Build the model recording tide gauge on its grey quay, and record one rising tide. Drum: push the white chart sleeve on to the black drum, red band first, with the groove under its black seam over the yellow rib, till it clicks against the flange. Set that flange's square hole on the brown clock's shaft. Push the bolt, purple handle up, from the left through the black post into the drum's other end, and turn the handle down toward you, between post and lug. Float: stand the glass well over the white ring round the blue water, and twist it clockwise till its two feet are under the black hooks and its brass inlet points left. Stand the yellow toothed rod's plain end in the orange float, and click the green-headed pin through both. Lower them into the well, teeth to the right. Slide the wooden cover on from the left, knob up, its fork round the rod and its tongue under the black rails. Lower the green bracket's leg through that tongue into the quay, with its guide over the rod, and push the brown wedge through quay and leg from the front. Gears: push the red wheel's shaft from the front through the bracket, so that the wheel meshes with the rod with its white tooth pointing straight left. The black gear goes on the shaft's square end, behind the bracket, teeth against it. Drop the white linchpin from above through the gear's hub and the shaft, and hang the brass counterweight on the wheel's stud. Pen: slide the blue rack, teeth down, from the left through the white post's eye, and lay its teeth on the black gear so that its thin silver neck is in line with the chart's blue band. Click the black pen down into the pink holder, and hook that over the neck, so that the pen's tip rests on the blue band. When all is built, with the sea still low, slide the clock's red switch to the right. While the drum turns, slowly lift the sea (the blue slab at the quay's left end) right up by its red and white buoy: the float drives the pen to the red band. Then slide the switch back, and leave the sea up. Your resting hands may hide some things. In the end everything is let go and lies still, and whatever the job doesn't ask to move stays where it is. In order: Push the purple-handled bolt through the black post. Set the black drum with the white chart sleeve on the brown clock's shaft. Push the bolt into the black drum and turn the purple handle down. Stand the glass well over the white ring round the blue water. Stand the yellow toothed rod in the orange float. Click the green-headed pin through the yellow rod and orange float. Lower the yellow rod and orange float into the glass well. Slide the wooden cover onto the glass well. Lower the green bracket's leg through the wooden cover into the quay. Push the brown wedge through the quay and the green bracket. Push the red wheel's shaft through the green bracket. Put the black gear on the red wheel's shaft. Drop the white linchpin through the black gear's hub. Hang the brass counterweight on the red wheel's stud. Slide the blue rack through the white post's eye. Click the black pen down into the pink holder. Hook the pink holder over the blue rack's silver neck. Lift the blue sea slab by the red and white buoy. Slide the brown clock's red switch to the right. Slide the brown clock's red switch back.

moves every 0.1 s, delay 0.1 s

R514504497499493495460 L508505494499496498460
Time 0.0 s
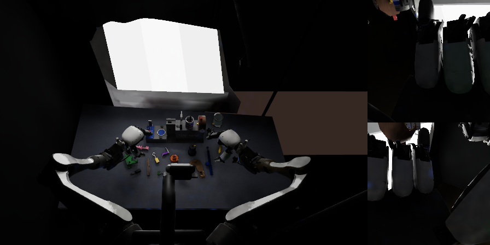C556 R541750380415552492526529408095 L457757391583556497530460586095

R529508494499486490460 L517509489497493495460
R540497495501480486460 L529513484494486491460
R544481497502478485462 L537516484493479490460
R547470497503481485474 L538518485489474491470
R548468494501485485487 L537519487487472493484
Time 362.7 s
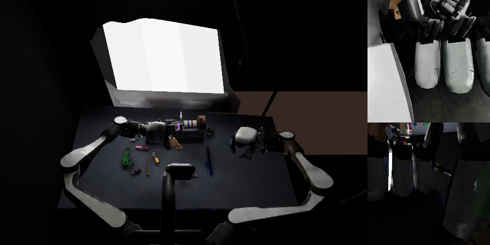C556 R567741368451571449572500430023 L482740394539590481590459488012

L475454562495475501493
L469460558490471500493
L462466556486468499493
L455488546484467500493
L452508537482468501493
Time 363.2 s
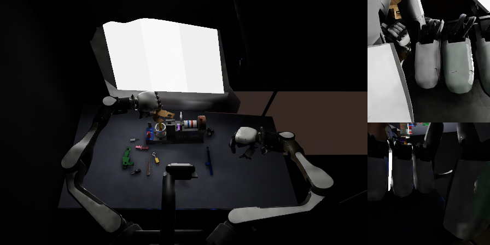C556 R567741368451571449572500430023 L467724420545587481585465540012

L452536517481475507493
L455553505482481510493
L460556492484488511493
L464551487487492511493
L479537487491495508493
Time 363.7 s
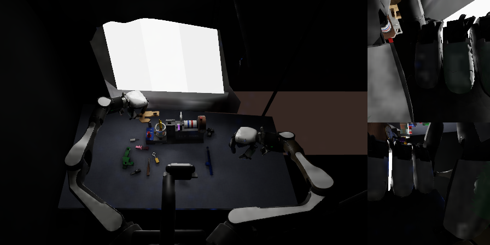C556 R567741368451571449572500430023 L447741425543586471567492574012

L491527489494497506493
L510516494497500503493
L522510497
L517505499
L510503499
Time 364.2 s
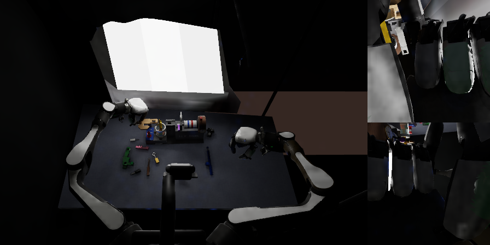C556 R567741368451571449572500430023 L447751422538586466564501577012

L503502499
hold
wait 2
L500501499
L501502498501500501493
L505502497
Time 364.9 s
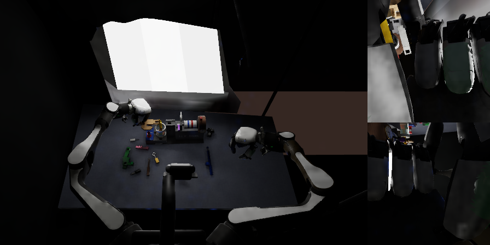C556 R567741368451571449572500430023 L450751421538586466565501576012

L506502497502500501493
L507501498
L507501499
L506501499
L504501500
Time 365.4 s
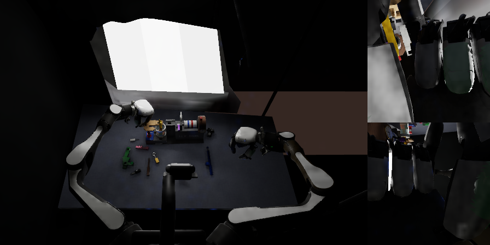C556 R567741368451571449572500430023 L453752420537587468565500576012

L505501500
L506501500
L505501500
L502500499
hold
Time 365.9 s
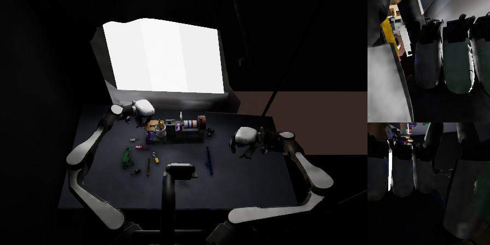C556 R567741368451571449572500430023 L454752420537587468565500576012

hold
hold
hold
L500498500
L500496499501500500493
L503496499
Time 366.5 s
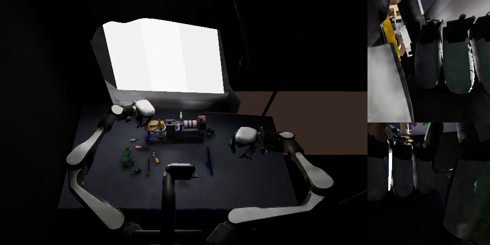C556 R567741368451571449572500430023 L455752420537587468565501576012

L506498499
L507499501
L507499501
L506499500
L506499500
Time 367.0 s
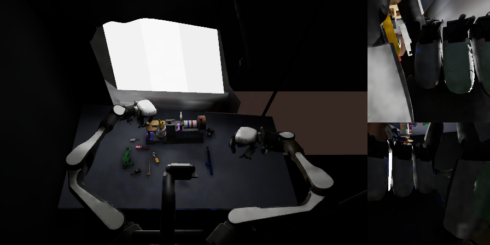C556 R567741368451571449572500430023 L457752420537587468565500576012

L505499500
L505499501
L506501500
L507503500
L507503500
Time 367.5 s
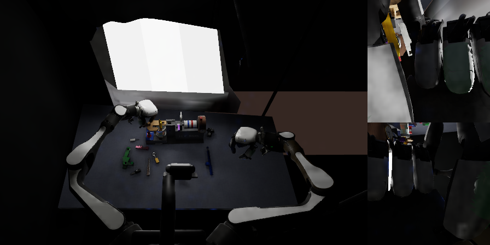C556 R567741368451571449572500430023 L458752420537588469565500576012

L508502500
L508501501
L509499501
L508499501
L508499501
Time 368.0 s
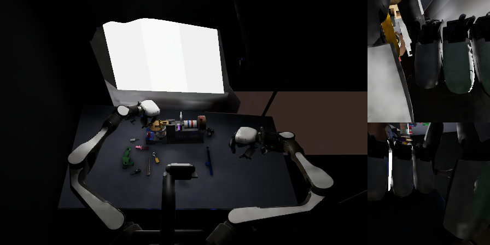C556 R567741368451571449572500430023 L461752420537587468564500577012

L509500501
L508500501
L508500501
L509500501
L509500501
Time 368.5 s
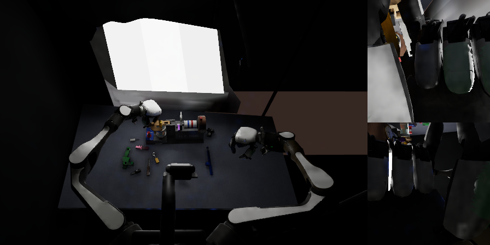C556 R567741368451571449572500430023 L463752420537587468564501576012

L500500500
L500500500
hold
hold
hold
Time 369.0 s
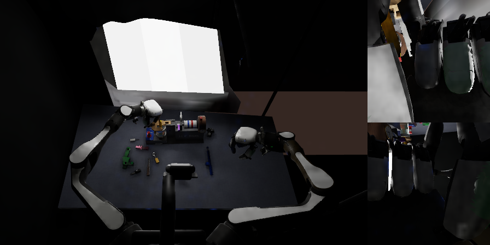C556 R567741368451571449572500430023 L464752420537588469565500576011

L503500500
L506500500
L508500500
L509500501
L509500501
L510500500
L508500500
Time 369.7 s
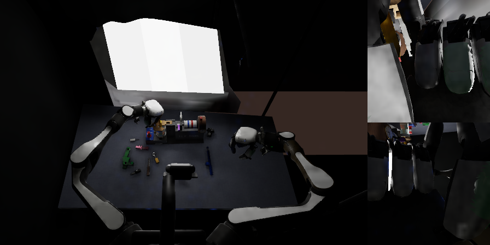C556 R567741368451571449572500430023 L466752420537587469564500577011

L506500501
L505500501
L503500500
hold
hold
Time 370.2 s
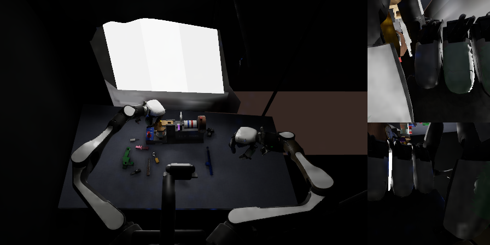C556 R567741368451571449572500430023 L467752420537588469565500576011

L502500500499500500516
L501500500499500500516
L502500500500500500511
L500500500500500500507
L498500500500500501506
L498500500500499500505
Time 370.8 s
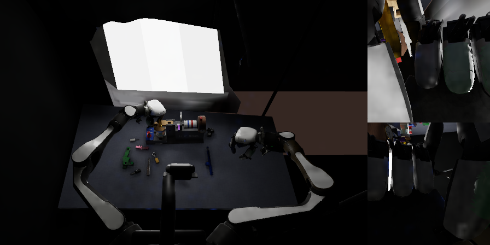C556 R567741368451571449572500430023 L468752420537587468565500576016

hold
hold
hold
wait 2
L494488504
L489476509
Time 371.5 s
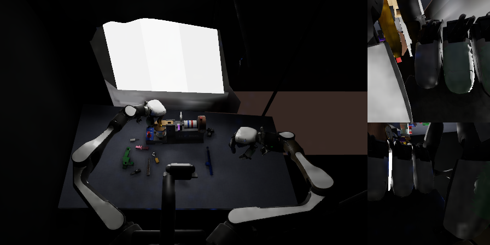C556 R567741368451571449572500430023 L469752420537587468565501576017

L490461513505505498509
L494454515510509496509
L483480498509518500507
L468510483507527506505
L459531472503526508505
